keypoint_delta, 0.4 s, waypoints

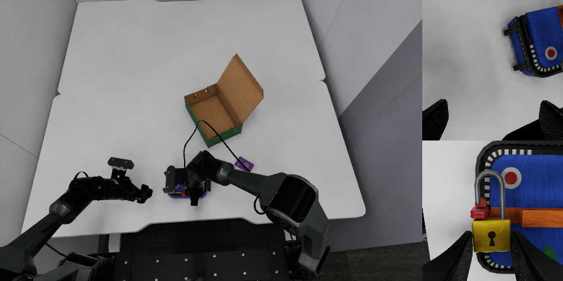R -71 864 246, -19 98 0, 0 0 100, 32. L -241 831 231, 29 93 24, 93 -21 -29, 84. Camera 939, 0 90 44, 100 1 0

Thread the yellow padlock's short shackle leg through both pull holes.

R502512500501500506503501497 L501501499502499499494500503
